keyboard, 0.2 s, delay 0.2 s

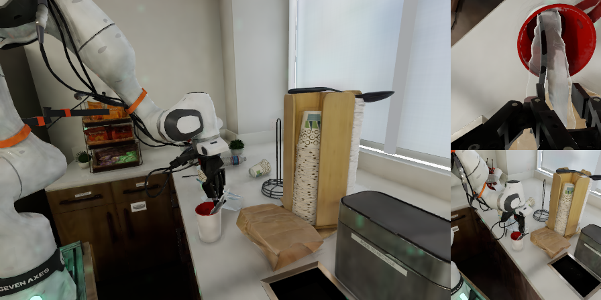R -42 352 651, 13 99 -5, 33 0 95, 36. Camera 496, -2 27 96, 100 6 0

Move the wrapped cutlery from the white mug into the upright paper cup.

> a1 r11 l1 x36
